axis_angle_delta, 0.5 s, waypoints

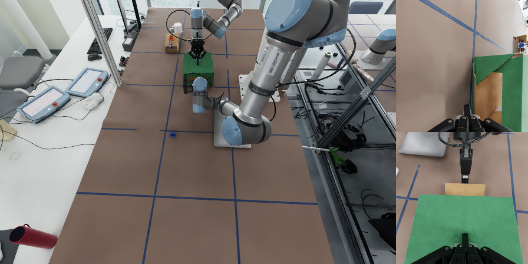R 428 -109 129, -3 34 -94, 100 7 0, 0. L 414 57 48, 4 -69 -72, 5 -72 69, 0. Camera 378 1109 1013, 2 -58 -82, -100 -4 -1

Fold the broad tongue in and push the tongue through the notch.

right position: 0.0 0.0 0.0
left position: 0.2 -3.5 1.5; gripper: 0.0
